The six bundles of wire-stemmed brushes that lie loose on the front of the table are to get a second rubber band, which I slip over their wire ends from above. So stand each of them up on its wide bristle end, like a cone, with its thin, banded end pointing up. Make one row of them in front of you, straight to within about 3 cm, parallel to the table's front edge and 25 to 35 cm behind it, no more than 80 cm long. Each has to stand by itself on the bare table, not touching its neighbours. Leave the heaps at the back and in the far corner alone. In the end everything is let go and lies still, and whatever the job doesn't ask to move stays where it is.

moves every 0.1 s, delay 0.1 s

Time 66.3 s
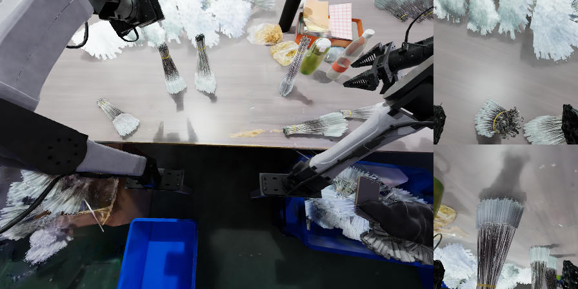C568 R615602352455582535452510413089 L445570375489565575594483529090

R520497488499492480500 L474490476496495492500
R522498486498491479500 L465488474495493492500
R519495488499493482500 L475484479498495493500
R519496488499492482500 L479488480497496494500
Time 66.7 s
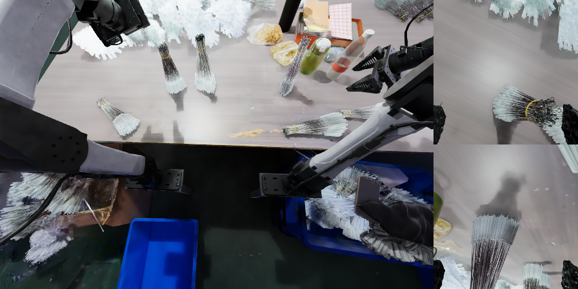C568 R619605350463588529458512410089 L433573370487573567590481538090

R520497488499491481500 L478495480496496494500
R522499487498490479500 L469501478493493493500
R518497489499492482500 L477497483496495495500
R519496490499492481500 L481501486495497496500
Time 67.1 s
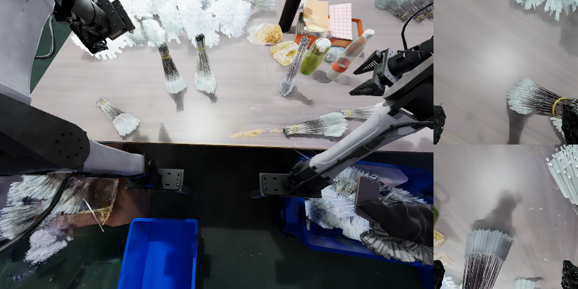C568 R622608348468592524464512408089 L424575365485578560586479548090

R520495490499491480500 L480509488493497496500
R521495490498489478500 L472515487490496495500
R518491492499491481500 L479510491493497496500
R519491493499491480500 L481511491493498496500
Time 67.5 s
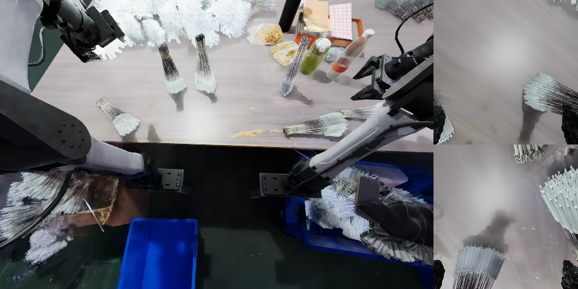C568 R625612346476595519471512405089 L415582361485585551581481556090

R521492493499491479500 L481512491493498496500
R523494492498490478500 L474518489491496496500
R521490494499492481500 L481513492493497497500
R523490494499492480500 L483514492493498497500
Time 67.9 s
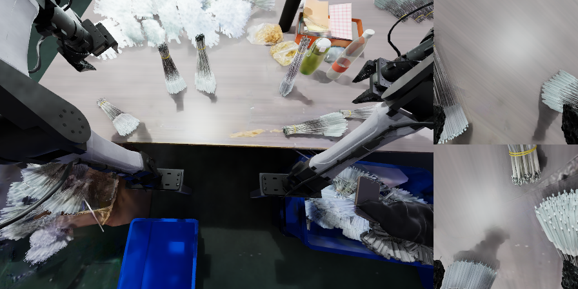C568 R628615345484598514478511403089 L408589359485590542577484562090

R525490493498492478500 L481516491492498496500
R526492492497492477500 L474523489490496495500
R523488494498493480500 L481517492492497496500
R525487495498494479500 L483516493493498496500
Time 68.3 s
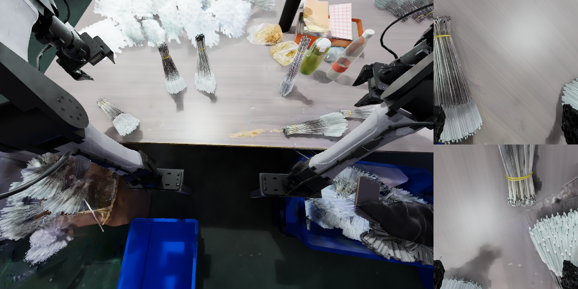C568 R632618344495599509484508402089 L400598356487594531572488568090

R527488494497494478500 L482516492492497496500
R528490493496494476500 L475522490490495496500
R525487495498495479500 L481516492492497497500
R526485495498495478500 L482516491492497497500
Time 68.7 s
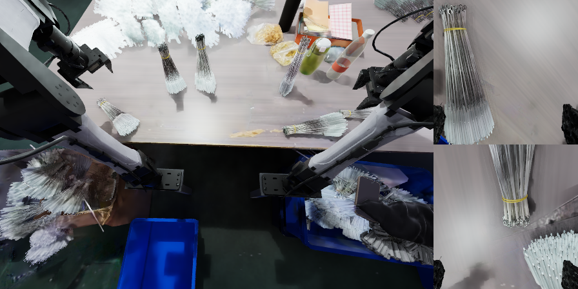C568 R634621342504600504488505401089 L394606354489597522568491573090

R528483496497495477500 L479516491492496498500
R528484495496495476500 L474520489490495497500
R526483497497496479500 L479517489491496498500
R524483496498497480500 L484514490492497499500
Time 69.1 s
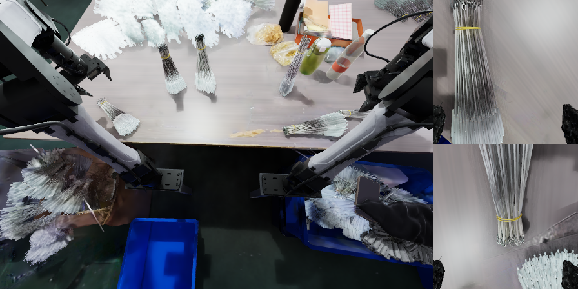C568 R638624341515599499491501400089 L387614353493599514564494577090

R524483497499497481500 L487510490494498500500
R522484497499497482500 L487510491494498500500
R521483498499497482500 L487510491494498500500
R520481499500497483500 L488509492495498501500
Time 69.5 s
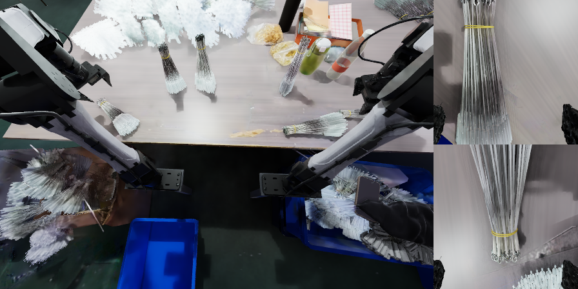C568 R640627340521598497492498400089 L385619351495599509562496579090

R519480499500497484500 L489505494496499501500
R519478499500498485500 L489504494496499501500
R519477499500498485500 L489505495496499501500
R518478498500498485500 L489504495496499502500
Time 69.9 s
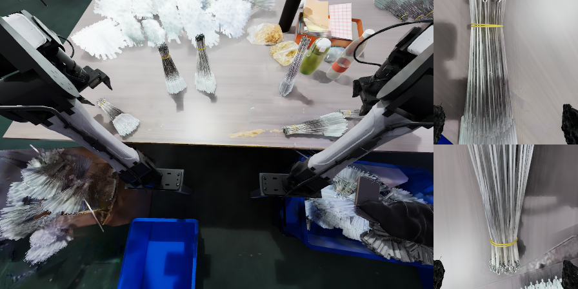C568 R641627341525597496493498400089 L384622350496600506561498580090

R517480498500498486500 L489502496497499502500
R515478498500498487500 L490499497498499502500
R516476499501498488500 L491498498
R515475499501498488500 L491496499
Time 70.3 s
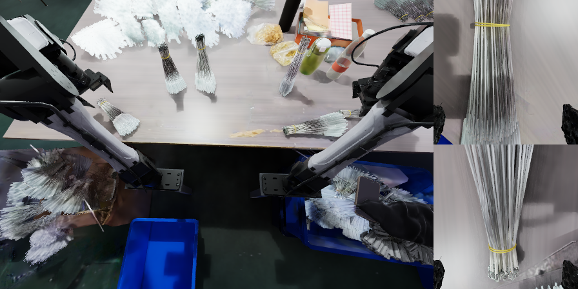C568 R642628340527596495493497400089 L383623349496600504560499580090

R514475499501498489500 L492495499
R514475499501498489500 L492495499
R514476499501498489500 L494496497
R512478499501499490500 L497499497
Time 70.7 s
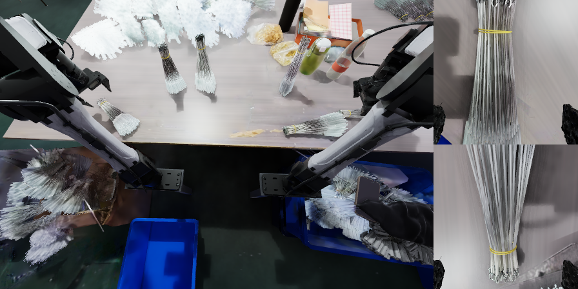C568 R643626340530595496494497400089 L381622350494600505559500580090

R509485499500499493500 L500500497
R505495498499500496500 L502501497
R502501499 L502500497
R500502500 L502500498
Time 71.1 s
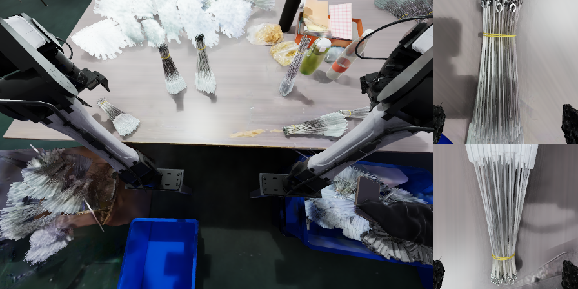C568 R646622340537593496494498400089 L381622349494600504560501580090

R499503500 L502500498
R499503501
R499503500
R499503500
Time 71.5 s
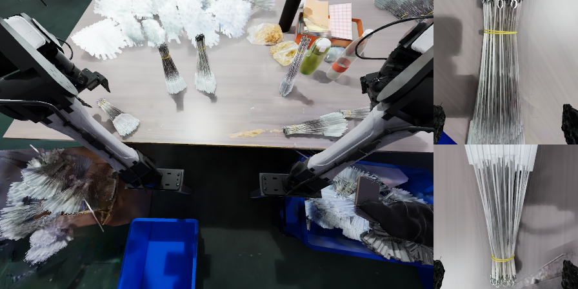C568 R645622340537593496495498400089 L381622349494600503560501580090

R499503500
R499502500
R499502500
R499502501
R499502501
R499502501
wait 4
R502515500 L494513502
R505529501500499501500 L487527503500501500500
R506535501 L484533504
R508540502 L485541505
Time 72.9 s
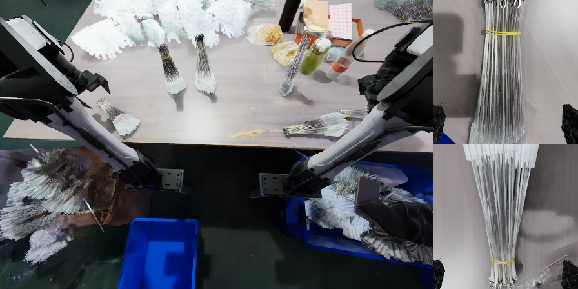C568 R645629340537593495495497400089 L378628349495600502560501580090

R509539503 L488543505501502501500
R509533504502498500500 L493539505
R510528503 L494534504
R509520503 L495525504
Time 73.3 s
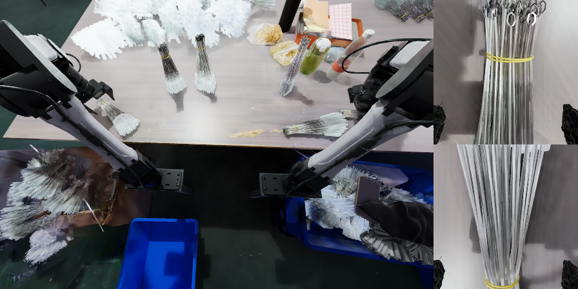C568 R646637340537593495496496400089 L376637349495600502561501579090

R508516502 L496520503
R506513501 L497516502
R504511499 L499515500
R503510498 L499513499
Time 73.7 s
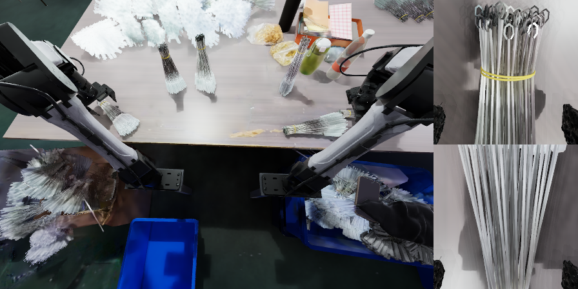C568 R648640341538592497496498400089 L375640350494600503561501579090

R503510497 L500513498
R502509497 L500512498
R502509497 L501512498
R501509497 L501512497
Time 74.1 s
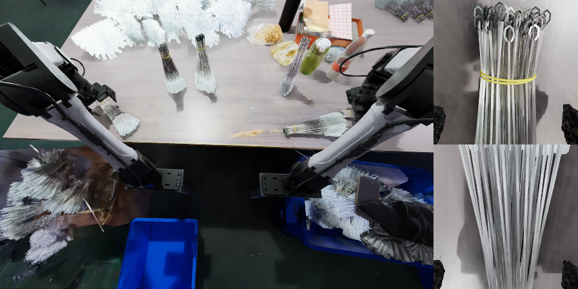C568 R648640341539592497496499400089 L375640350494600503561501579090

R502509497 L501511497
R501508497 L502511497
R500505498 L501511497
R500502500500499500460 L501509498500500500460
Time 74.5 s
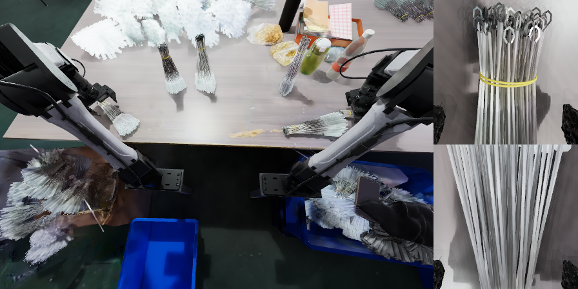C568 R648642340537593497496498400089 L376642350494600503561501579090

R500500501500499500460 L500505499500500500460
R500499501500500500460 L499501500500500500460
R500499500500500500460 L499500500500500500460
R500499500500500500460 L500500500500500500460
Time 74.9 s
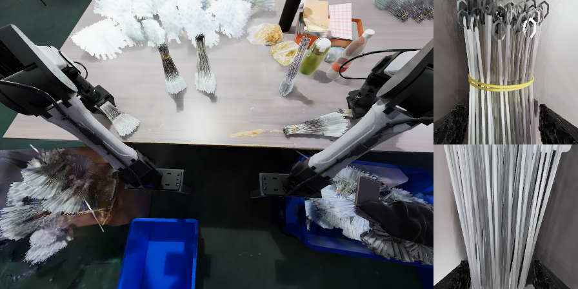C568 R648643341537593497497498400048 L376643350495600503561501579057

R500499500500500500460 L500500500500500500460
R500499500500500500460
R501486499498497499490 L500493501
R502473498496494499490 L500486501501501501490
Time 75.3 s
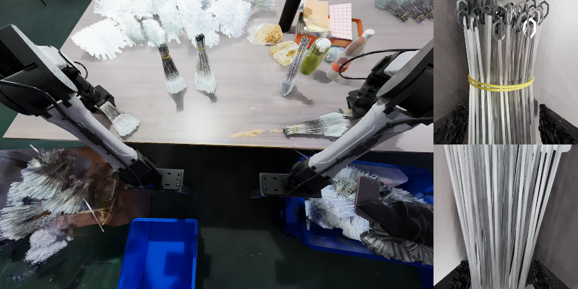C568 R648642340536593497498497400048 L376643350495600503561501579057

R503461496492488498490 L500476504504502502490
R505449494489483496490 L501466507507503504490
R507443493488480493490 L503458510510505505490
R508438491487478491490 L504451513513506507490
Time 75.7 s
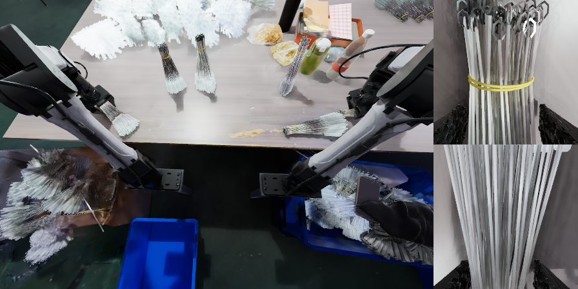C568 R647638339533594492515487402048 L375640350493600505563501578057

R507434489487477489490 L507450514515507508490
R506432488486476489490 L509454516516507507490
R503434487486476489490 L511458517516507506490
R500435487485476489490 L513460519517508506490
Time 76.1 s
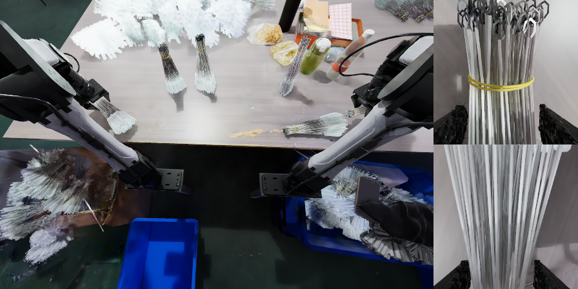C568 R646628335537592488537474411048 L376632351487598514566498575057

R494438486485476489490 L514458522518509507490
R490438487485476489490 L515456523519509507490
R486440486486476489490 L514454524519509507490
R483444483485476489490 L514454524520508507490
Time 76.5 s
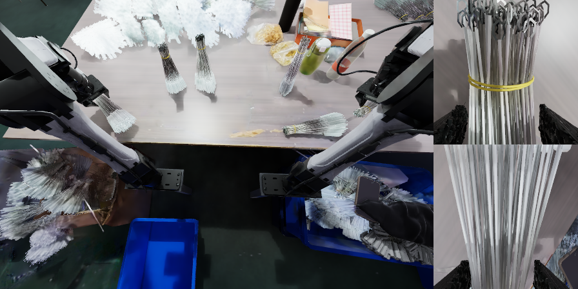C568 R641618332543589486556461427048 L379626353483596524570495571057

R478449480484477490490 L515454523520508507490
R474455478483477491490 L516454523520508508490
R471459477482477491490 L516454524521509508490
R469462476483478491490 L516453524521509508490
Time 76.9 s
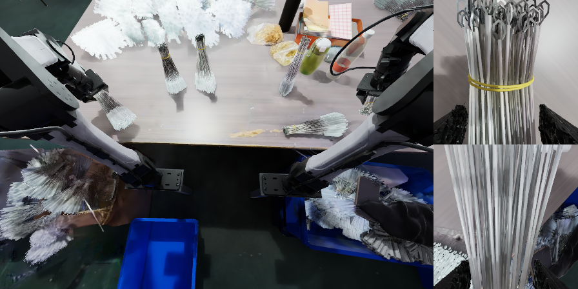C568 R632610329549586484571451450048 L382620355479592535574492566057

R469463475483478491490 L515452524522509508490
R469464475484478491490 L515451525522509508490
R470466475484479491490 L516451525522509509490
R470468475484479491490 L516451526522509509490
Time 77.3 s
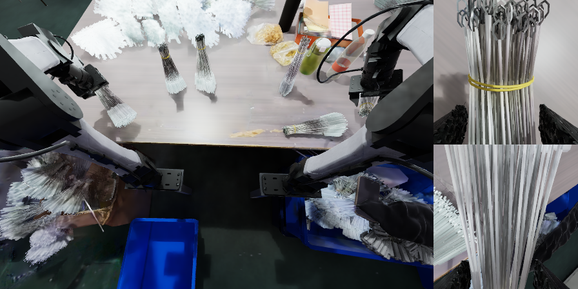C568 R621606325554583485579444474048 L384616357477587544578489562057

R471470476484479491490 L517451526523509509490
R471472476485478491490 L516450526523509509490
R473474477485478490490 L516449527524509509490
R474475478486478490490 L516448528524510509490
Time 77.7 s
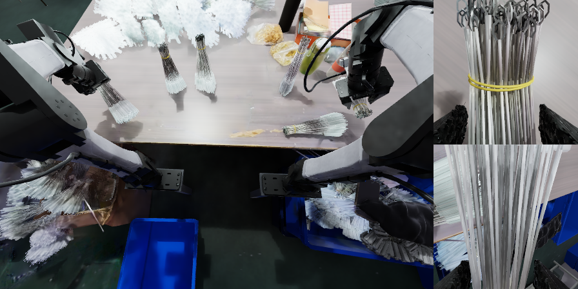C568 R608602321560579487580441506048 L388611361474580555582487556057

R476476481486478490490 L517448529525510509490
R477477483486479491490 L518448529525510509490
R478478485487478491490 L519448530525510509490
R478479487487478491490 L519447530526510509490
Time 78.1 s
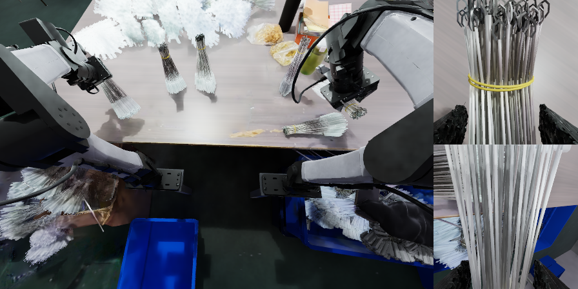C568 R599600320563577492575441530048 L391608364474573563585486551056

R478479489487478491490 L518447531527510510490
R479479492487478490490 L519446531527510509490
R480479497488478490490 L520445531527510510490
R481478501488477490490 L520443532528510510490
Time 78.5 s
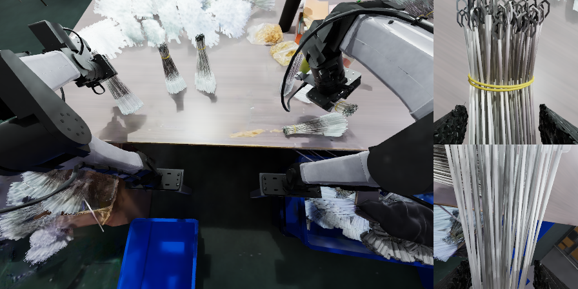C568 R589599320566575499563445555048 L395606369475565571588485545056

R481478508488477489490 L521443531528510510490
R481477515489477488490 L521443530529511510490
R480475524490477487490 L521443530529511510490
R481474528491476487490 L522445530528511510490
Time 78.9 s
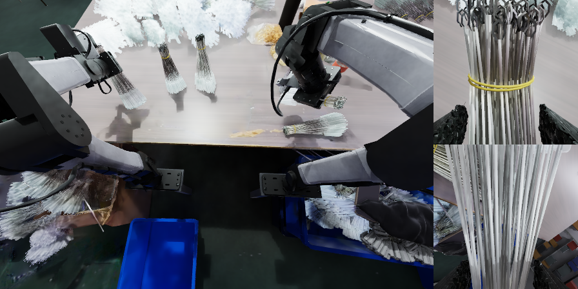C568 R578598326569572507542452577048 L399604375476554581592485537056

R490476520494483488490 L518447525525510508490
R492476522494484488490 L518450524524510508490
R491476527494484487490 L517455523523510508490
R489476529495484487490 L518459522521509508490
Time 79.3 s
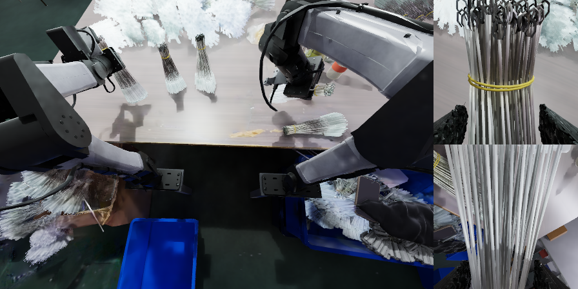C568 R574597333571569512529456585048 L401600378477545586593485532056

R488478531495483487490 L520460522521510508490
R489478533495483486490 L520459522521510508490
R489477536496484486490 L519458521522510508490
R488477540496483485490 L520458521522510508490
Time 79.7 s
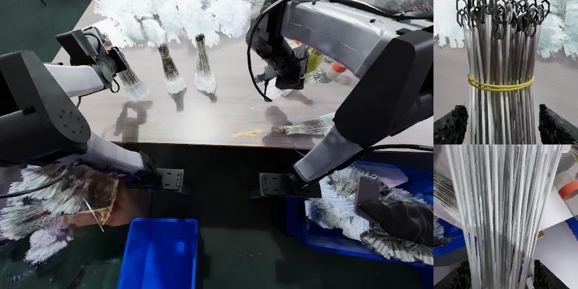C568 R567597345574565518510463592048 L405601382480538590596487527056

R489477542495483485490 L521458520522510508490
R490477541496484485490 L521458519522510508490
R491478543495484485490 L522457518523511508490
R492478544493484484490 L522458518523511509490
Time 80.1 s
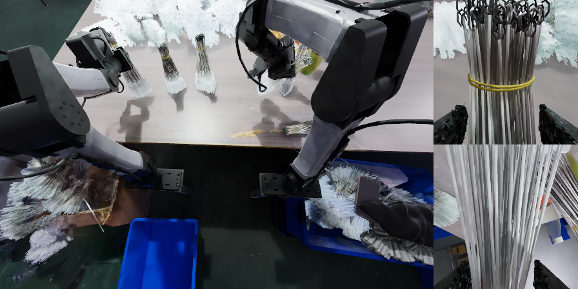C568 R564596356576562523496470595048 L407601385482532593597489522056

R493478540494485484490 L521457516522511509490
R496479539493486483490 L522457516522511509490
R500479534492487483490 L522456514523510509490
R502479532492488484490 L522457513522510508490
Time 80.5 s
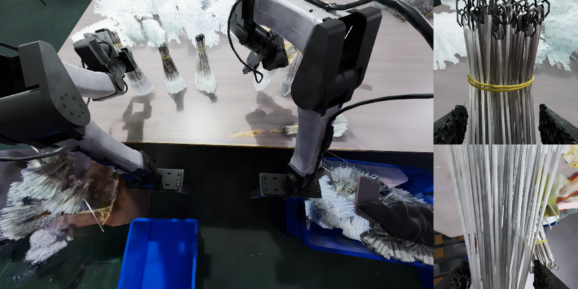C568 R559597371577557529479480596048 L410602389486524596598492516056

R504479521494491485490 L520458510520509507490
R507480516494493486490 L518459509519509507490
R509482513495494487490 L517460508519508507490
R510483512495495487490 L518463507518508506490
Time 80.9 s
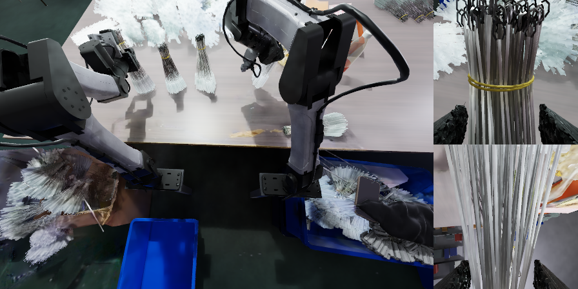C568 R558598377578555530471489595048 L411602390488519597599494513056

R510484510495496487490 L518465506517508505490
R509483510497496488490 L517465506516508505490
R509482508497496489490 L517466505516508505490
R509482506497497489490 L517467505515507505490
